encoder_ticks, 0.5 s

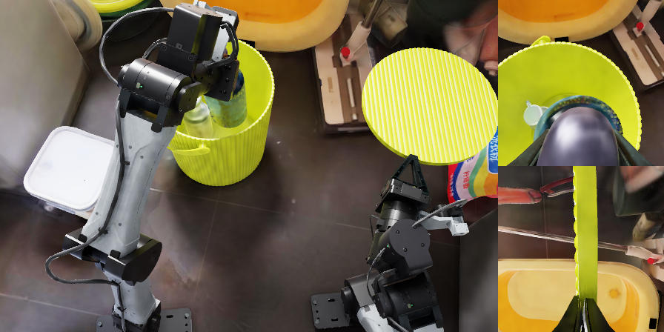R joints 11 12 31 -18 37 88, 198 -296 321, 90 -44 2, 1 -2 -100, 5. L joints -31 106 140 -79 -5 -5, 377 23 397, 65 -29 -70, -41 -91 0, 37. Camera -102 19 1032, 41 -4 -91, -10 -100 0
2169,2184,2405,1843,2465,3052,5,1700,3251,3647,1144,1994,1995,37

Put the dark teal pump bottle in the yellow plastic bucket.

2169,2184,2405,1843,2465,3052,0,1709,3306,3569,1226,1990,1947,0
